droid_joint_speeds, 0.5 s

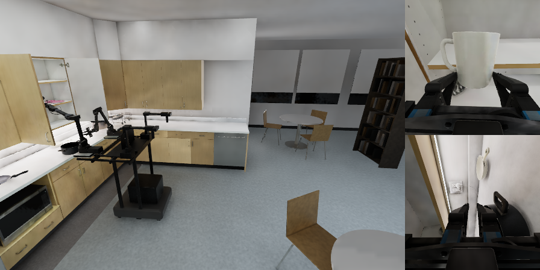R joints 2 23 57 -7 -68 90, 423 -255 199, 96 12 -24, -24 -4 -97, 16. L joints -5 2 -28 3 30 -2, 556 259 687, 99 -5 -10, -5 -100 1, 73. Camera -1610 2239 1136, 10 -94 -33, -99 -11 0

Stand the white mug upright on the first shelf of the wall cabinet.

[0.01, 0.07, 0.00, 0.01, -0.06, -0.01, 0.77, 0.01, 0.04, -0.09, 0.02, 0.01, -0.04, 0.57]
